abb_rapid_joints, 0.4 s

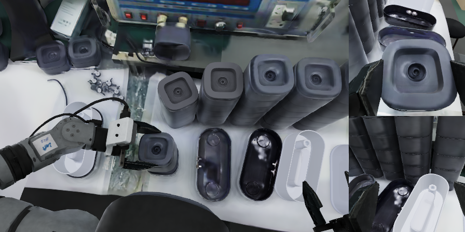R joints 16 -15 -70 -40 23 48 80, 166 -273 178, 88 39 -28, 39 -92 -6, 80. L joints -30 92 -56 -26 -60 -11 -38, 180 66 117, 7 -93 -37, -98 -13 15, 69. Camera 105 10 708, 25 4 -97, 18 -98 0
T_ROB_R: MoveAbsJ [16.4,-14.6,-69.9,-40.4,23.2,47.9,79.9], vmax, fine, tool0;
T_ROB_R: g_MoveTo 79.8;
T_ROB_L: MoveAbsJ [-29.5,92.1,-56.3,-26.3,-60.2,-11.0,-37.6], vmax, fine, tool0;
T_ROB_L: g_MoveTo 69.4;

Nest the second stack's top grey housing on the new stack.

T_ROB_L: MoveAbsJ [-28.8,90.4,-57.0,-24.7,-58.9,-11.5,-37.8], vmax, fine, tool0;
T_ROB_L: g_MoveTo 58.6;
